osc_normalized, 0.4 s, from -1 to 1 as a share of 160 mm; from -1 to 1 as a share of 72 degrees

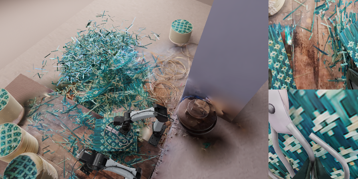R 226 -74 150, 4 18 -98, -11 -98 -18, 7. L 276 275 361, 46 1 -89, -2 -100 -2, 98. Camera -146 426 1751, 27 -47 -84, -87 -49 0

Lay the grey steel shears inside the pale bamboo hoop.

[0.000, 0.000, 0.000, 0.000, 0.000, 0.000, 1.00, 0.000, 0.000, 0.000, 0.000, 0.000, 0.000, -1.00]
